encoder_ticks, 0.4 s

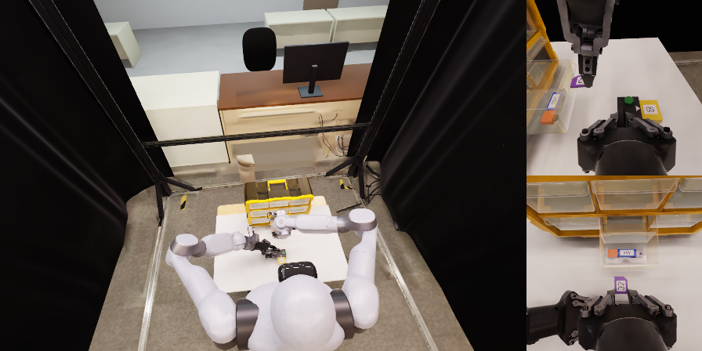R joints 20 63 -74 99 154 -11 67, 454 -34 125, 20 0 -98, 0 -100 0, 23. L joints -15 -53 97 -84 -57 -11 22, 408 -16 47, -2 -77 -64, -100 2 0, 13. Camera -80 74 1383, 63 -3 -78, -9 -100 -3
2277,2766,1205,3178,3795,1926,2805,23,1881,1443,3155,1097,1404,1922,2299,13

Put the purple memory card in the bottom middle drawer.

2262,2793,1267,3071,3800,1828,2825,17,1881,1443,3155,1097,1404,1922,2299,2
